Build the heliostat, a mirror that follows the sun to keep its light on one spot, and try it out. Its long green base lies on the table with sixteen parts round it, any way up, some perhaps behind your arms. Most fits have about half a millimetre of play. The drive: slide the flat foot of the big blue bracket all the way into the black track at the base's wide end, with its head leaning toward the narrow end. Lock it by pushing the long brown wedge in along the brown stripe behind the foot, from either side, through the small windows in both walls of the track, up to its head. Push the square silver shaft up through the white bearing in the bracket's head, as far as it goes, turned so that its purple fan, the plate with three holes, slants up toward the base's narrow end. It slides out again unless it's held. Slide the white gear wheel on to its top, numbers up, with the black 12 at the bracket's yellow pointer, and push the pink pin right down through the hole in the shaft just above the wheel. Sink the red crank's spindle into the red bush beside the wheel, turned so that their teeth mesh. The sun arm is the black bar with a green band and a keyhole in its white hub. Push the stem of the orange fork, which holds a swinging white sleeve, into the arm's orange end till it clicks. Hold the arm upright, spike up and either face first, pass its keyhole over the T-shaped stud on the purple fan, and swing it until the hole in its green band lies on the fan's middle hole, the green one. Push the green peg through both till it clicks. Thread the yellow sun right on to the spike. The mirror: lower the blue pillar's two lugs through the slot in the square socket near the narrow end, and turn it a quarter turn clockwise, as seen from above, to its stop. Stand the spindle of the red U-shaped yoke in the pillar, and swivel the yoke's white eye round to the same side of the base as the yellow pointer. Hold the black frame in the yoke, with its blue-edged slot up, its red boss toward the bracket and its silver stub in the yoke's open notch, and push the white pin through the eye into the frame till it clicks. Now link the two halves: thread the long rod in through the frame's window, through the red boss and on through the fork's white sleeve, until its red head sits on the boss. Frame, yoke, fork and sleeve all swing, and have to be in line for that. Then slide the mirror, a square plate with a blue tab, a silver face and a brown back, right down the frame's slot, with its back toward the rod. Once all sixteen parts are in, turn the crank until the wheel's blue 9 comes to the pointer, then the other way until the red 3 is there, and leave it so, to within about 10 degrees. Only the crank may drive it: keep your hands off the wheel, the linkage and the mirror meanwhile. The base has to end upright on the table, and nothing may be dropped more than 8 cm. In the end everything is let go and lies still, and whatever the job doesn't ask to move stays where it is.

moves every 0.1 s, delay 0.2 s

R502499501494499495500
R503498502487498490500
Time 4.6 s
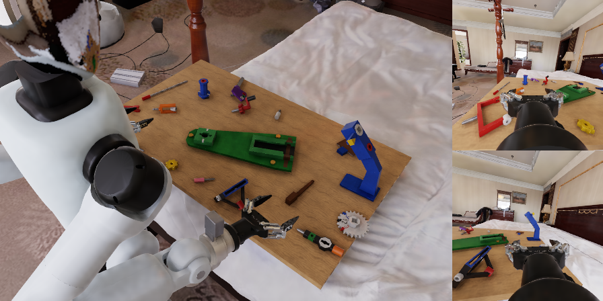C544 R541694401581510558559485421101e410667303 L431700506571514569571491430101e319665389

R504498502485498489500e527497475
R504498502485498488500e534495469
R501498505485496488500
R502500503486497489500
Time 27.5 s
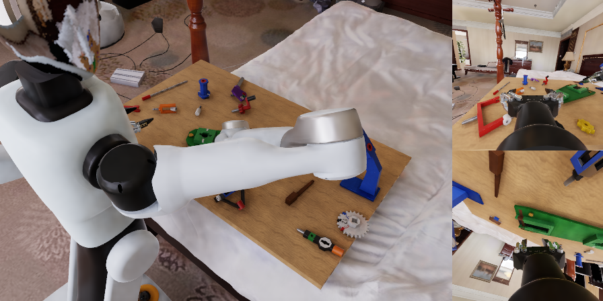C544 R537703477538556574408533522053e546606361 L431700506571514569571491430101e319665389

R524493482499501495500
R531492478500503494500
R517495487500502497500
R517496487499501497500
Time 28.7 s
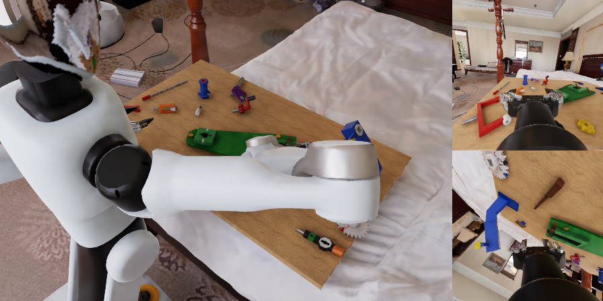C544 R563697457551550570417549526054e544602337 L431700506571514569571491430101e319665389

R525492483500502495500
R533492477499504494500
R520495487499503497500
R520494487499503497500
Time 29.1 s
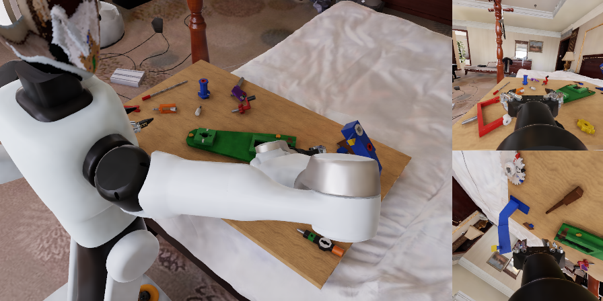C544 R572694450556547568421554528054e541602330 L431700506571514569571491430101e319665389

R526492483499503495500
R533491478499504494500
R520494486500503497500
R518494489500504496500
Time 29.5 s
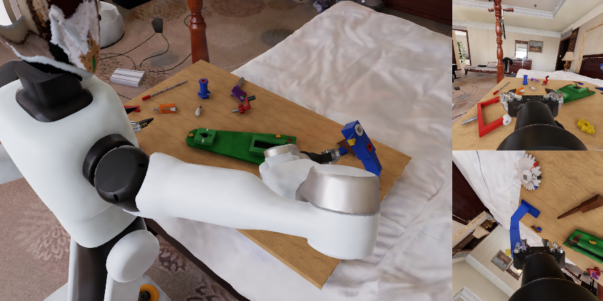C544 R581692444561545565425559530054e540602324 L431700506571514569571491430101e319665389

R520492488499504494500
R521493487498505495500
R517494489499504496500
R514494492500503496500
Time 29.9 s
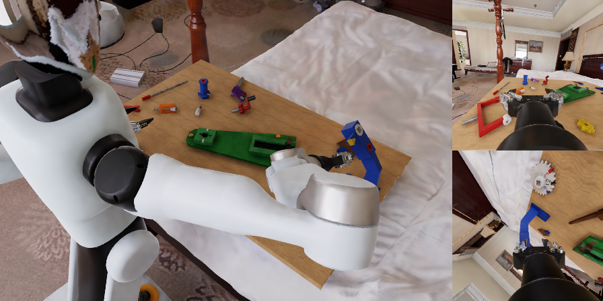C544 R589690439567542561430564533054e538603321 L431700506571514569571491430101e319665389

R511496494500503497500
R508491503499507496500
R507486510498511493500
R501489513499506495500
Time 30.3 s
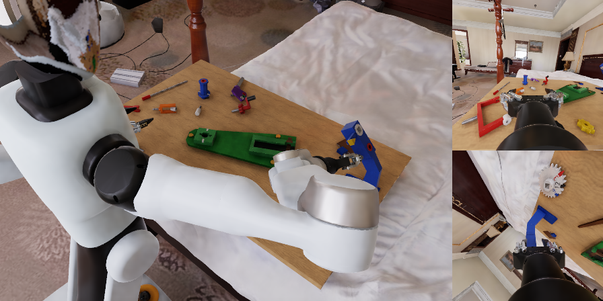C544 R594688436574539555436568537054e539602323 L431700506571514569571491430101e319665389

R498498506
hold
R502499500
R502499500
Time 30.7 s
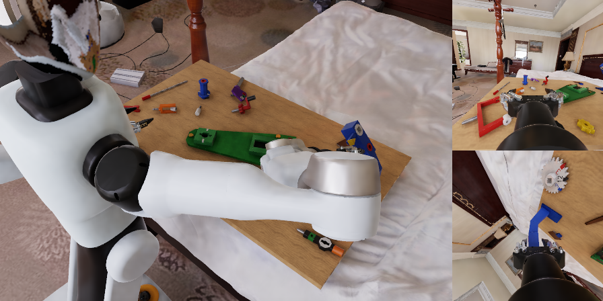C544 R593685439578537551441570540054e542601332 L431700506571514569571491430101e319665389

R502499500
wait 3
R510504506
R518508511499501501500
R518507510
R515505510
R513506508
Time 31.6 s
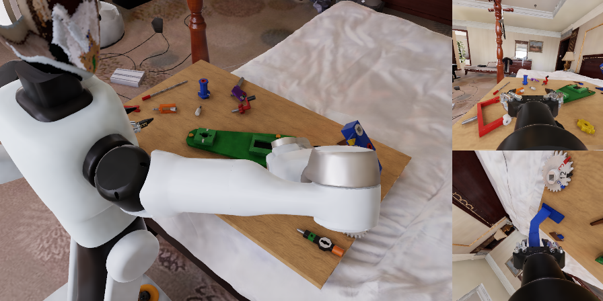C544 R599687443578537549441570540054e543601336 L431700506571514569571491430101e319665389

R511505506
R509504505
R507504505
R506503504
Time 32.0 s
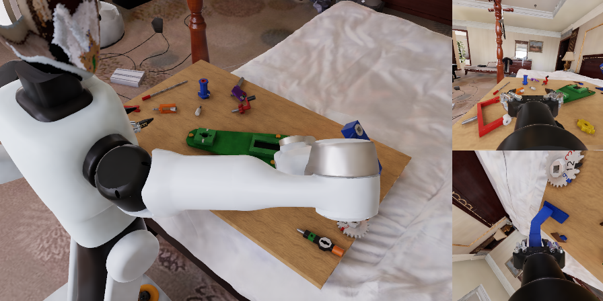C544 R603689445579537549441570540054e544601340 L431700506571514569571491430101e319665389

R506503504
R506503504
R505503504
R503502502
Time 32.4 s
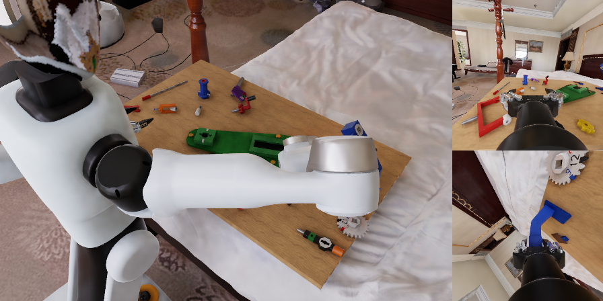C544 R606690447579537549441571540054e545602342 L431700506571514569571491430101e319665389

hold
hold
hold
R499500501500500500460
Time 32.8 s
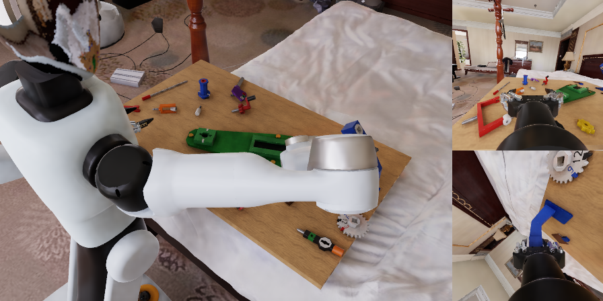C544 R607691447579537549441571540054e545602343 L431700506571514569571491430101e319665389

R499500501500500500460
R500500500500500500460
R500500500500500500460
R500500500500500500460
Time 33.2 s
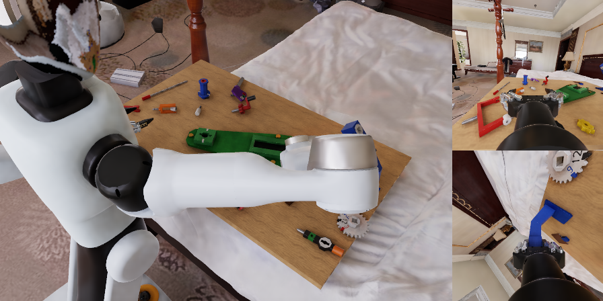C544 R607691447579538549441570540041e545602343 L431700506571514569571491430101e319665389

R500500500500500500460
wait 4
R500490500
R500480500
R493470509501497499490
R486465518502494498490
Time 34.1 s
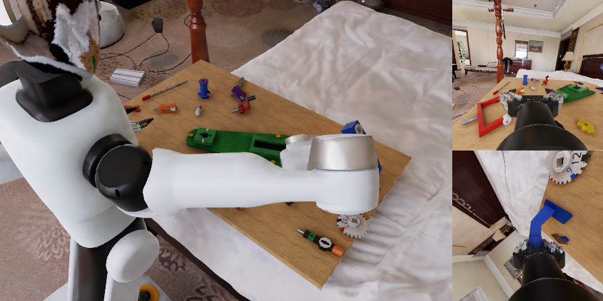C544 R606689447578539549440570539041e544601342 L431700506571514569571491430101e319665389

R478478525502491499490
R476492527501490499490
R478498524501491499490
R478500524501491498490
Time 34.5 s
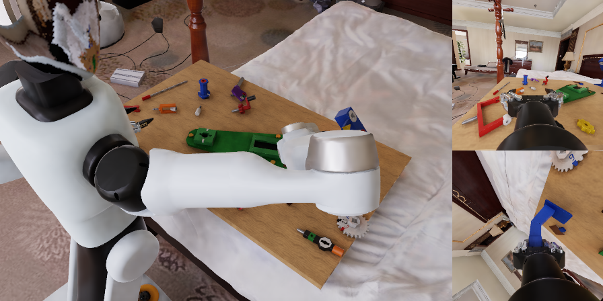C544 R598682455572538557437570533041e543598340 L431700506571514569571491430101e319665389

R476502526501490498490
R477502524501491499490
R478502523501491499490
R478501524501491499490
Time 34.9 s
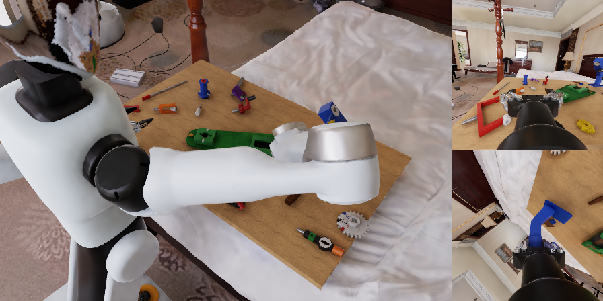C544 R589684464565537567434570525041e544598345 L431700506571514569571491430101e319665389

R480501523501492499490
R489498515501495499490
R491496511502497499490
R490495510
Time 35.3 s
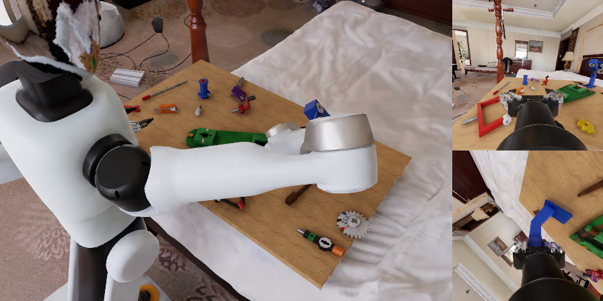C544 R580687472557538573431570517041e545598350 L431700506571514569571491430101e319665389

R488495510501498499490
R489495509
R493495507501498499490
R493495507
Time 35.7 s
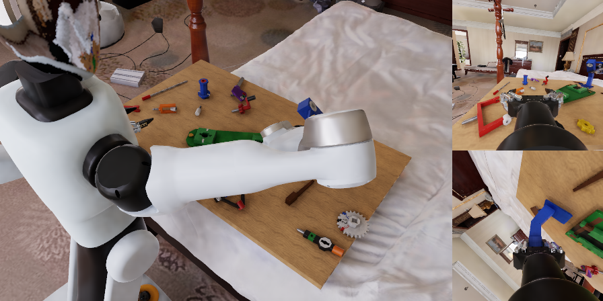C544 R576687475555537575431570516041e545598352 L431700506571514569571491430101e319665389

R494495506
R493495506501499499490
R494495506501498499490
R496495505
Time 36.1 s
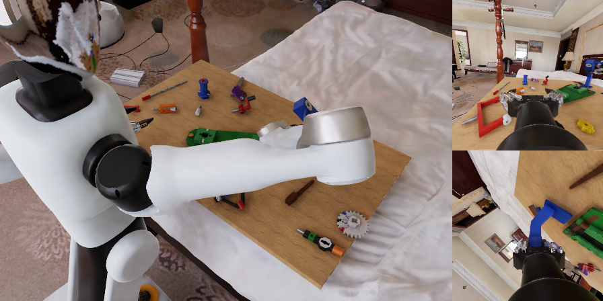C544 R574687476554537576431571515041e545598353 L431700506571514569571491430101e319665389

R498495504
R500495503
R500495502
R500494502
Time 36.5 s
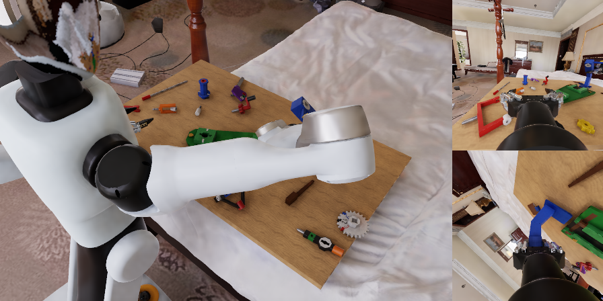C544 R572687477553537576431571514041e545598354 L431700506571514569571491430101e319665389

R500494503
R501495502
R501496502
R501497501
R501498501
hold
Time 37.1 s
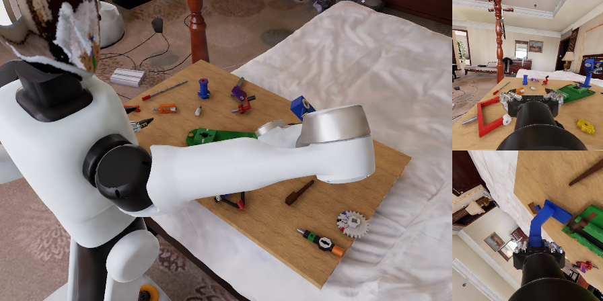C544 R572686477553536577431571514041e545598354 L431700506571514569571491430101e319665389

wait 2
R497500500
R494500501
R492502501500501501490
R491503501
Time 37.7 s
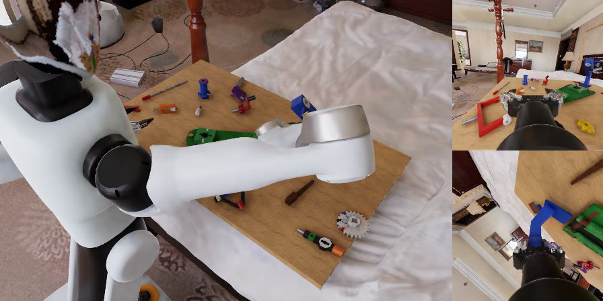C544 R572685478554535577431571515041e545598354 L431700506571514569571491430101e319665389

R491503501
R491502501
R491503501
R491503501
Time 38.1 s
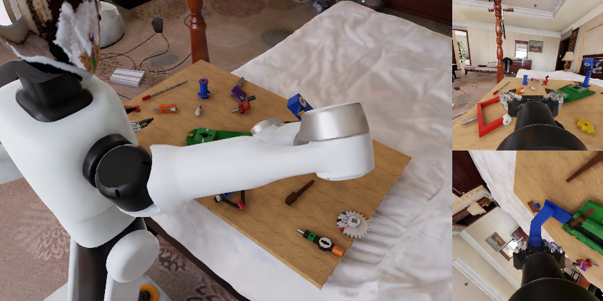C544 R569685479554535576431571516041e545598356 L431700506571514569571491430101e319665389

R491503500
R491502501
R491503501
R491502502
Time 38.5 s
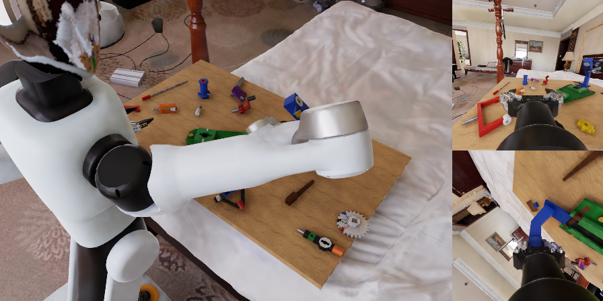C544 R567685479554536576431571516041e545598357 L431700506571514569571491430101e319665389

R490502502
R489502502
R489502502
R490502502
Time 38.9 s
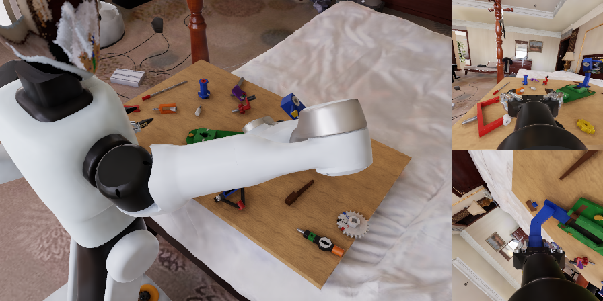C544 R564686480554536576431571516041e545598359 L431700506571514569571491430101e319665389

R491502501
R491502501
R491502501
R491502501
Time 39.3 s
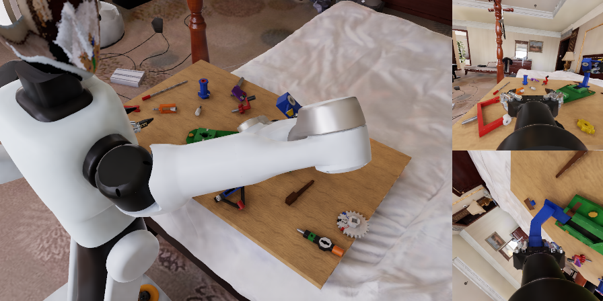C544 R561685481554535576431571516041e545599360 L431700506571514569571491430101e319665389

R491502501
R491502501
R491502501
R491502501
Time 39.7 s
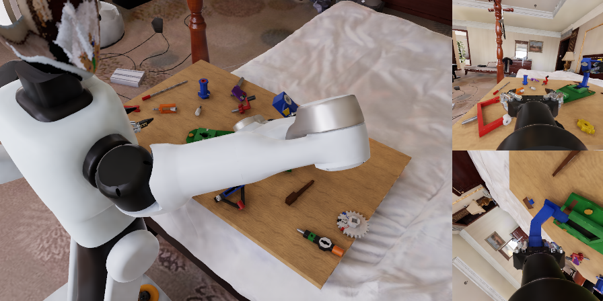C544 R559685481554535576431571516041e545599362 L431700506571514569571491430101e319665389

R490502502
R488502502
R488502502
R488501502
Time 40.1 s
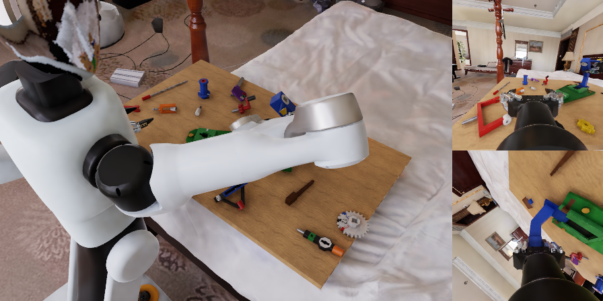C544 R557686482555536576431571516041e545599364 L431700506571514569571491430101e319665389

R488501502
R491501501
R490501502
R490501502
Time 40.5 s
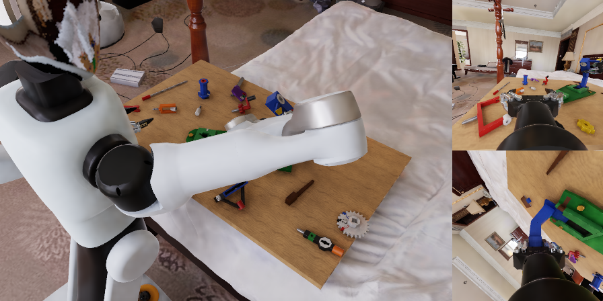C544 R553686482554536576431571516041e545599365 L431700506571514569571491430101e319665389

R491501502
R491501502
R490501501
R490501501
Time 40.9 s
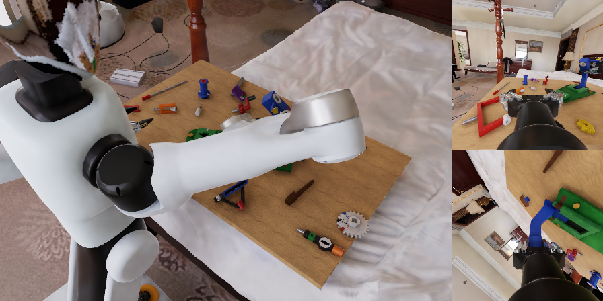C544 R551686483554536576431571516041e545600367 L431700506571514569571491430101e319665389

R500500500500500500490
R500500500
hold
hold
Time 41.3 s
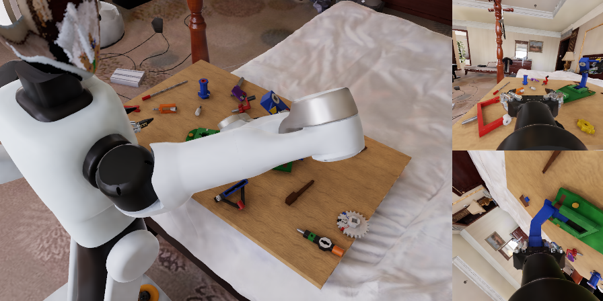C544 R550686483555536576432571516041e545600368 L431700506571514569571491430101e319665389

hold
R499500500500500500516
R499500500500500500516
R499500500500500500514
R499504498499500501505
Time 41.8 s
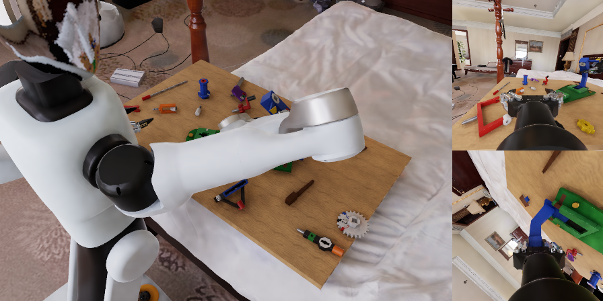C544 R550685483555534576432571517051e545600368 L431700506571514569571491430101e319665389

R499504498
R499503499
R499503499
R499503499
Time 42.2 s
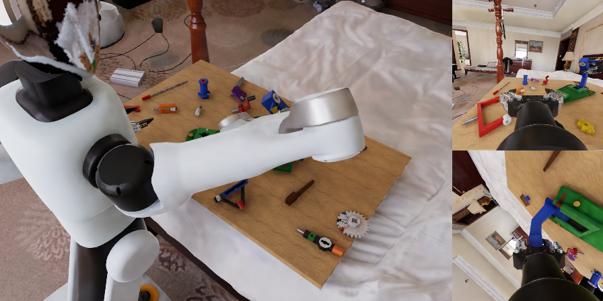C544 R550685483555535576431571517056e545600368 L431700506571514569571491430101e319665389

R499502499
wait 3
R497500489500500500460
R494499479500500500460
R497499472499495503460
R499500468497490507460
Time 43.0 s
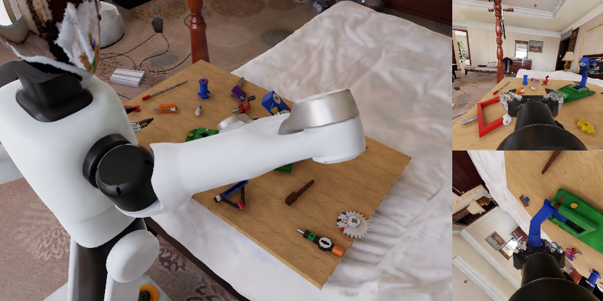C544 R549685480555535576431571517041e545599362 L431700506571514569571491430101e319665389

R508502476496489510460
R515504488497488511460
R520506495497488510490
R523510496496488510460
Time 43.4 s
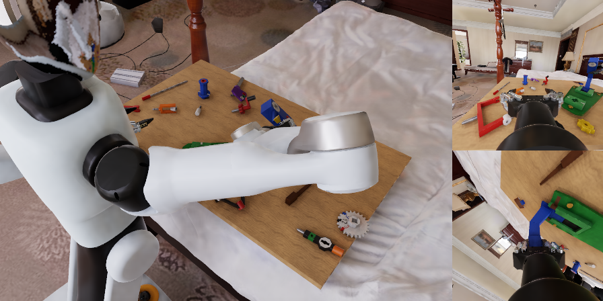C544 R548686472534544583421562499044e543595345 L431700506571514569571491430101e319665389

R525515497496488510460
R527521495495489510460
R529527494494489510460
R530535491493489511490
